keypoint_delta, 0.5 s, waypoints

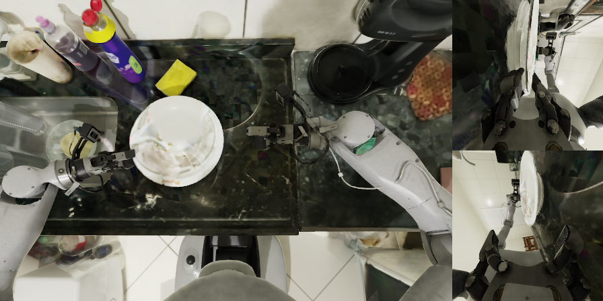R 46 606 141, -97 23 2, 23 97 4, 121. L -280 635 96, 92 22 33, 21 -98 7, 14. Camera 857, -3 99 17, 100 3 0

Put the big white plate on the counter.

R483510500500499501498500489 L500500500499505500501496501
